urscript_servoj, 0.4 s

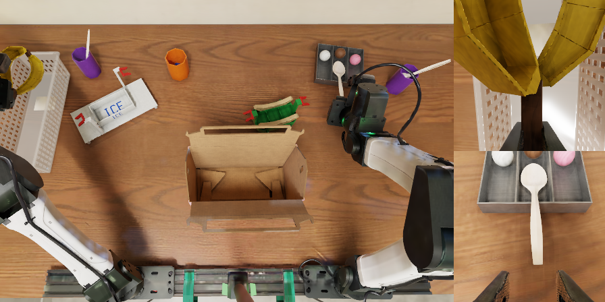R joints -1 101 46 15 5 4, 446 -286 74, 75 -12 -65, -15 -99 0, 33. L joints 37 133 130 -70 5 40, 413 559 138, 26 10 -96, -2 -99 -11, 12. Camera 61 33 788, 33 -1 -94, 0 -100 1
servoj([-0.0256, 1.7587, 0.8088, 0.2605, 0.0857, 0.0736]) # right
rq_move(163) # right
servoj([0.6467, 2.3265, 2.2706, -1.2279, 0.0880, 0.6896]) # left
rq_move(223) # left

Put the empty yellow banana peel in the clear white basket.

servoj([-0.0395, 1.8620, 0.8635, 0.3185, 0.0790, 0.0586]) # right
rq_move(161) # right
servoj([0.6464, 2.3250, 2.1873, -1.1617, 0.0857, 0.6906]) # left
rq_move(255) # left
